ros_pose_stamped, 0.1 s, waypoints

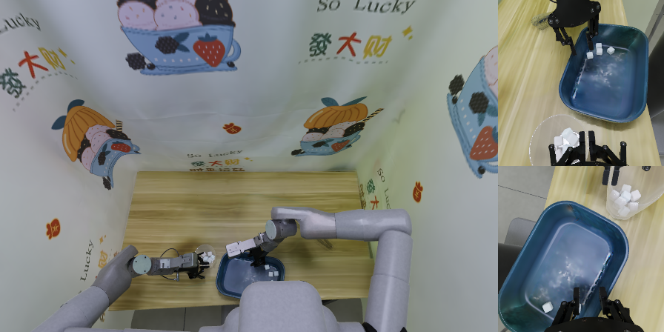R 272 57 105, -16 38 -91, 96 27 -6, 28. L 260 231 99, 9 -76 -65, -100 -6 -7, 5. Camera 35 55 1272, 47 0 -88, -5 -100 -2
right_pose: {position: {x: 0.2720, y: 0.0573, z: 0.1054}, orientation: {x: -0.597, y: -0.773, z: -0.104, w: 0.186}}
right_gripper: {position: 0.0275}
left_pose: {position: {x: 0.2603, y: 0.2307, z: 0.0986}, orientation: {x: 0.650, y: -0.634, z: 0.326, w: 0.263}}
left_gripper: {position: 0.0049}

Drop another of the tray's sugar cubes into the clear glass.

right_pose: {position: {x: 0.2719, y: 0.0507, z: 0.1028}, orientation: {x: -0.537, y: -0.824, z: -0.086, w: 0.160}}
right_gripper: {position: 0.0286}
left_pose: {position: {x: 0.2606, y: 0.2314, z: 0.0978}, orientation: {x: 0.651, y: -0.635, z: 0.325, w: 0.260}}
left_gripper: {position: 0.0000}
